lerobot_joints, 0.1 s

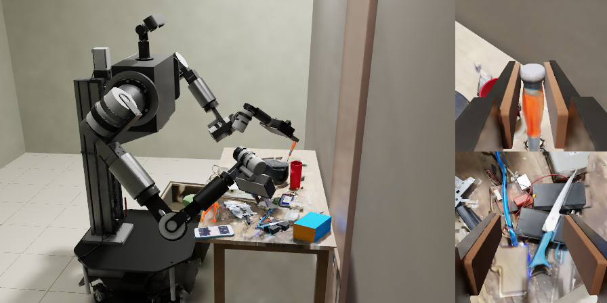R joints 135 -73 -118 -93 52 94 -21, 493 -185 127, 27 46 -84, 87 -49 0, 39. L joints -128 -105 158 -84 26 116 -91, 620 191 263, 68 42 -59, 58 -81 10, 14. Camera 529 -1771 913, -10 93 -34, 99 11 0
{"right_j1.pos": 134.7, "right_j2.pos": -73.2, "right_j3.pos": -118.5, "right_j4.pos": -92.7, "right_j5.pos": 51.7, "right_j6.pos": 93.7, "right_j7.pos": -21.3, "right_grip.pos": 53, "left_j1.pos": -128.4, "left_j2.pos": -105.2, "left_j3.pos": 158.1, "left_j4.pos": -83.6, "left_j5.pos": 26.3, "left_j6.pos": 116.3, "left_j7.pos": -91.3, "left_grip.pos": 19}

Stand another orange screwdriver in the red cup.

{"right_j1.pos": 134.7, "right_j2.pos": -73.2, "right_j3.pos": -118.5, "right_j4.pos": -92.7, "right_j5.pos": 51.7, "right_j6.pos": 93.7, "right_j7.pos": -21.3, "right_grip.pos": 54, "left_j1.pos": -124.0, "left_j2.pos": -101.4, "left_j3.pos": 157.2, "left_j4.pos": -87.4, "left_j5.pos": 37.1, "left_j6.pos": 110.1, "left_j7.pos": -84.7, "left_grip.pos": 13}
